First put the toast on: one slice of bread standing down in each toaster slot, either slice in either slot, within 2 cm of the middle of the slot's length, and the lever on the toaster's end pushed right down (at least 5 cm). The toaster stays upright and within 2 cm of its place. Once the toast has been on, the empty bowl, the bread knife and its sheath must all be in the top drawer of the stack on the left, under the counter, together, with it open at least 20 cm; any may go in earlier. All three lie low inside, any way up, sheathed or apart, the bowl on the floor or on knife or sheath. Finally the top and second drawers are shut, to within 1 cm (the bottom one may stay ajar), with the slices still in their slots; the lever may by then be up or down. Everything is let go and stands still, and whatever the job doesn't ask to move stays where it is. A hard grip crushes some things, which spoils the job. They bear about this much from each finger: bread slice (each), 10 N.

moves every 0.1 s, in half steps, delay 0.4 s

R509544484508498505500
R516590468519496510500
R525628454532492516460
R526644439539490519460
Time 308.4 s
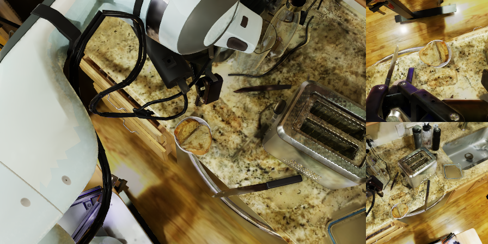C574 R502663316486597478454513588089e444589232

R521642432546490521460
R515636432548490520474
R512624436548492518490
R512616442547494516500
R513602450542496514500
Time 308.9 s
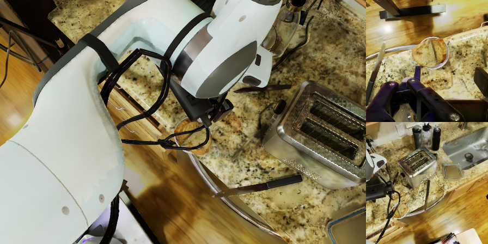C574 R508682312478597490449497586065e445589231

R518596457537498512500
R520588467531498509500
R522584473527496509500
R520578480523496509500
R517572483519496506500
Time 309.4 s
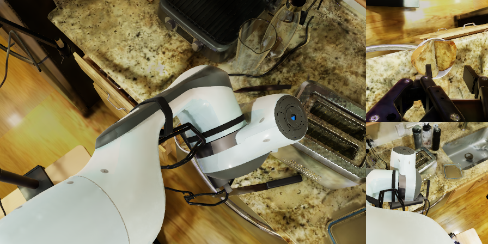C574 R511707301465592516447467578047e448589228

R512548491514498503500
R507526497509500501500
R505508502506502500500
R505496507506502498500
R505494507506502498500
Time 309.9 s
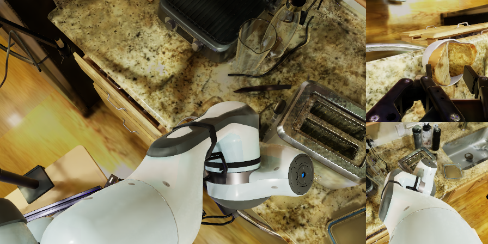C574 R514722295459587528448453571047e457590232

R505494507506502498500
R503494503
R503496501
R502496499
R499496498
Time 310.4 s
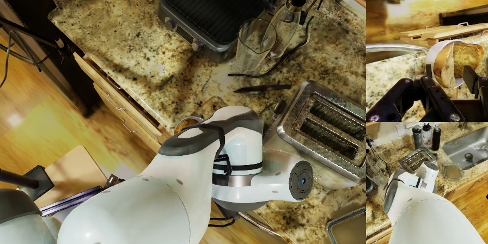C574 R515725294459586529448451570047e460591234

R499496498
R499496498
R497496499
R497496499
R497496499
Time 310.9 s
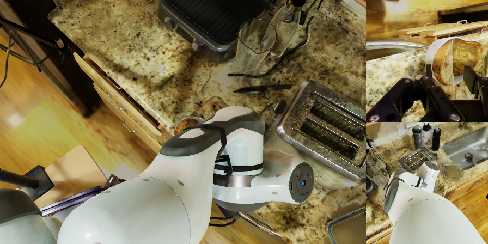C574 R515724295459586531448451570047e460591234

R497496499
R497498499
R495500498
R495500498
R495502498
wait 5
